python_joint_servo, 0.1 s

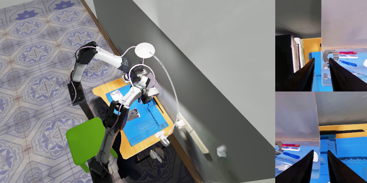R joints 39 140 116 -45 13 38, 455 11 44, 41 4 -91, -1 -100 -5, 32. L joints -17 119 79 -26 -5 -16, 455 183 46, 41 -5 -91, -1 -100 5, 33. Camera 144 -506 1074, 22 50 -84, 91 -41 0
right.servo_j([0.681, 2.447, 2.022, -0.781, 0.228, 0.660])
right.gripper.move(0.032)
left.servo_j([-0.301, 2.075, 1.383, -0.457, -0.081, -0.287])
left.gripper.move(0.033)

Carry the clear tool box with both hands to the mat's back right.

right.servo_j([0.681, 2.450, 1.989, -0.728, 0.228, 0.660])
left.servo_j([-0.299, 2.090, 1.361, -0.413, -0.077, -0.286])
